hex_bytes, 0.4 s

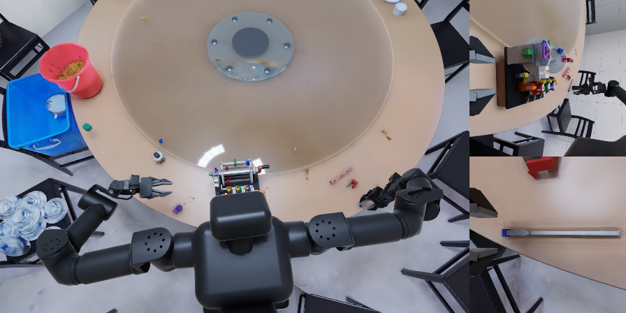R 625 1203 169, -19 96 -18, 70 1 -71, 38. L -307 1040 219, 91 42 8, 9 0 -100, 33. Camera 1258, -2 94 33, 100 2 0

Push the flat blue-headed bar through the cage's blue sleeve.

7FE7FE8DD7F87EA820A3D800800800800800800AD3
